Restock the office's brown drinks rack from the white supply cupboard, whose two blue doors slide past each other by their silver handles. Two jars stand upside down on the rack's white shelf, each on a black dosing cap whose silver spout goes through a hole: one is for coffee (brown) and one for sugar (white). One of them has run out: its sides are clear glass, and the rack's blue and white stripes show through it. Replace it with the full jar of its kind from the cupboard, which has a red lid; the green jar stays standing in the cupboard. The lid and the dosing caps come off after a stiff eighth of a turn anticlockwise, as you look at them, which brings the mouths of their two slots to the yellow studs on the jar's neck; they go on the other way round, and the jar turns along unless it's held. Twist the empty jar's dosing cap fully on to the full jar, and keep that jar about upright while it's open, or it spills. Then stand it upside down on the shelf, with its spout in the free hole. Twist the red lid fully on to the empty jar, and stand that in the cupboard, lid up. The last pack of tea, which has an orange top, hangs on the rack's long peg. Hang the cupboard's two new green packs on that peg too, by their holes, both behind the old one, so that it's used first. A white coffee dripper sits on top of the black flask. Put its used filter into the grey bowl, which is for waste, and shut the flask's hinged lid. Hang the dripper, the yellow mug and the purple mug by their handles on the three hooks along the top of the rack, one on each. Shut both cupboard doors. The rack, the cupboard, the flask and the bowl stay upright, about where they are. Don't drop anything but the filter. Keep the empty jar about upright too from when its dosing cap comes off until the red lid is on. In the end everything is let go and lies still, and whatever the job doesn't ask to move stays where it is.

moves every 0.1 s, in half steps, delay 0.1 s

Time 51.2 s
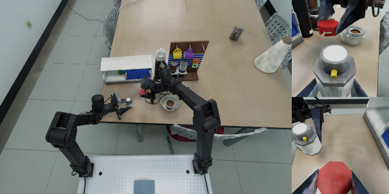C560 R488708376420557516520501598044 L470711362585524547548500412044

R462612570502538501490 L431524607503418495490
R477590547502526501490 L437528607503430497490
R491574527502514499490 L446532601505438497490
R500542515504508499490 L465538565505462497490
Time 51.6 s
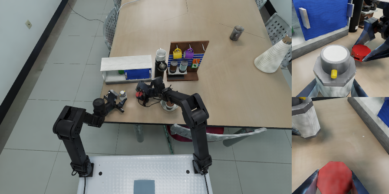C560 R483726383423557527534501594044 L459719381556524579581500442044

R501526510504506499490 L483542529505482497490
R500514508 L494524510505496497490
R500510508 L498506507506496498490
R502510506 L497502505
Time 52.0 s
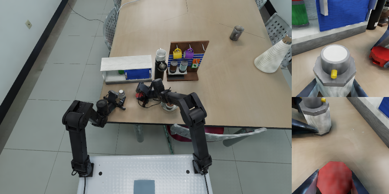C560 R483728384423557529535500594044 L457725384551523583585500447044

R502508506 L495502503
R502508506 L495502503
R502508506 L495502503
R503506503 L495502503
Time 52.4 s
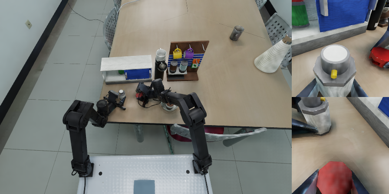C560 R483729384423557529536500593044 L457725384551522583585501447044

R502504501 L495502503
L496502501
hold
hold
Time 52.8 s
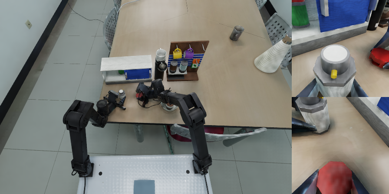C560 R483729385424557530536500593044 L457725384551522583585501448044

hold
hold
R500500500500500500521 L500502500500500500520
R500500500500500500521 L500502500500500500520
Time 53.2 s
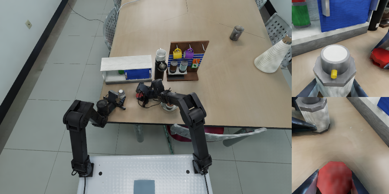C560 R483729385424557530537500593048 L457726384550522584586501449048

R500500500500500500515 L500500500499502498514
hold
L504496499
L504498499
